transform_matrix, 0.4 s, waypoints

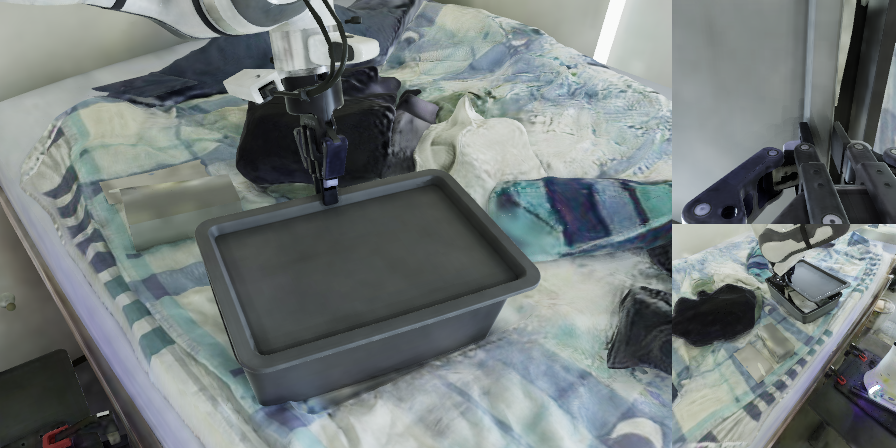R 565 27 190, -9 -35 -93, 15 92 -36, 18. Camera 216 -528 672, 42 65 -63, 84 -55 0
matrix: -0.985 0.152 -0.086 0.565 0.172 0.922 -0.348 0.027 0.026 -0.357 -0.934 0.190; gripper: 0.018

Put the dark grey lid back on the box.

matrix: -0.979 0.181 -0.096 0.575 0.204 0.909 -0.363 0.061 0.022 -0.375 -0.927 0.152; gripper: 0.000
